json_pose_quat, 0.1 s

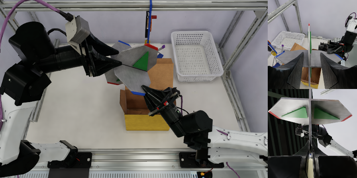R 136 -28 451, 69 59 41, -11 65 -75, 3. L 180 53 552, 27 -96 0, -96 -27 -2, 35. Camera -167 1 954, 51 1 -86, 0 -100 -1
{"right": {"position": [0.136, -0.028, 0.451], "rotation": [0.833, -0.404, 0.362, -0.110], "gripper": 0.003}, "left": {"position": [0.180, 0.053, 0.552], "rotation": [0.422, 0.559, -0.434, 0.566], "gripper": 0.035}}

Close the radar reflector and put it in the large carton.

{"right": {"gripper": 0.000}, "left": {"position": [0.190, 0.041, 0.550], "rotation": [0.406, 0.558, -0.435, 0.579], "gripper": 0.036}}
